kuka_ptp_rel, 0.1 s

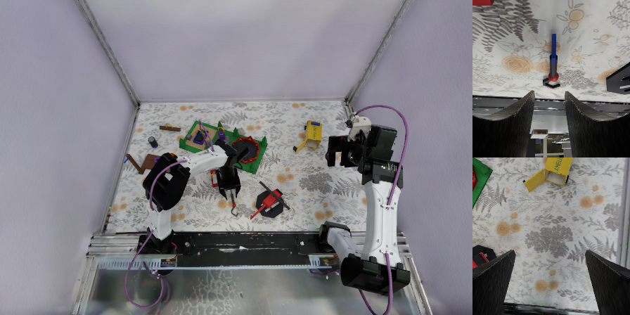R joints -14 55 65 -52 -14 -13, 253 -335 265, 76 7 -64, 9 -100 0, 87. L joints -44 111 77 -60 9 -54, 187 51 54, -15 -5 -99, 19 -98 2, 36. Camera -170 14 965, 51 2 -86, 0 -100 -2

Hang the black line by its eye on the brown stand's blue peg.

R: GRIP(87.8)
L: PTP_REL {A1 -0.12, A2 0.29, A3 -0.53, A4 1.05, A5 0.00, A6 -0.12}
L: GRIP(35.2)
